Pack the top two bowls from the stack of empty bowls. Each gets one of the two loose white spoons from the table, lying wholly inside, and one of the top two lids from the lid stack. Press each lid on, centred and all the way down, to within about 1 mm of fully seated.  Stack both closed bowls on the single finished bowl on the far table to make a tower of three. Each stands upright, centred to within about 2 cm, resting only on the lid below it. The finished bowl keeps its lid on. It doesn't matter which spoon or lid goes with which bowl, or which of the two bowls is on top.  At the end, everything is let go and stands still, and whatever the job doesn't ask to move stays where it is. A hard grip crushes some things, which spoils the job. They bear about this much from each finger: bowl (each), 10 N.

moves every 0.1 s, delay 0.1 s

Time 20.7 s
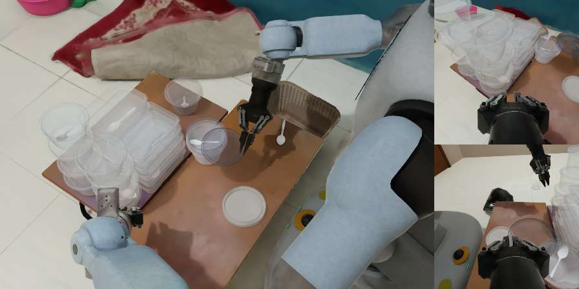C554 R515750422472567431411508545008e628691477 L450752385498576565600500502019e503657275

R498500503
hold
hold
hold
hold
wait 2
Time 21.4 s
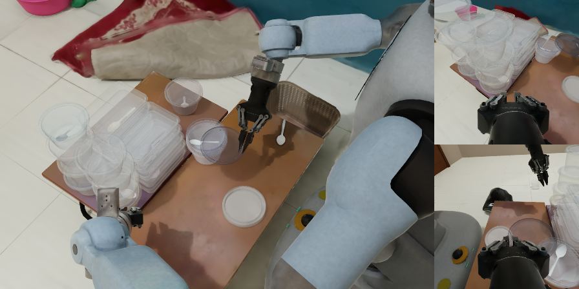C554 R515751423471567432411508545008e627691477 L450752385498576565600500502019e503657275

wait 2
R493501511500503500500
R485501522500505500500
R479501528500506500500
R478502527500506500500
R480505525500506500500
R481507523500506500500
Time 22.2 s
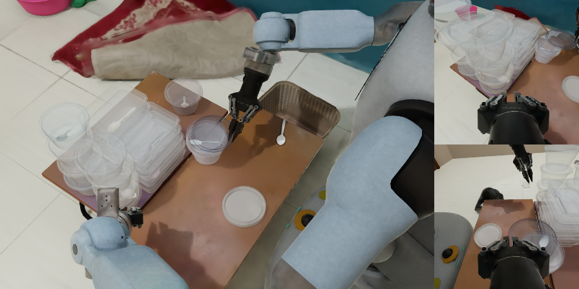C554 R507752434466567434415508552008e624691478 L450752385498576565600500502019e503657275

R487505515500504500500
R495510506
R498515501
R500514499
R502511498
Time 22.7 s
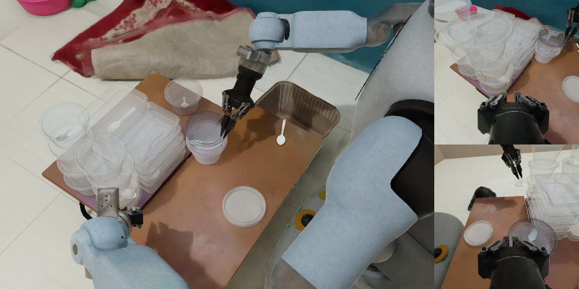C554 R502756439463567436418508556008e621692477 L450752385498576565600500502019e503657275

R501510499
R501507498
R501504498
R500502498500500500514
R500501498500500500510
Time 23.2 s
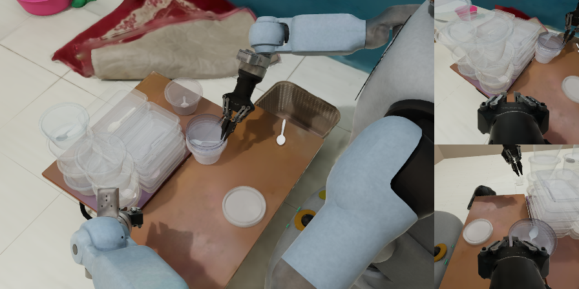C554 R503759439463567436418508556009e620692477 L450752385498576565600500502019e503657275

R501501498500500500507
R501501498
hold
hold
R500497499
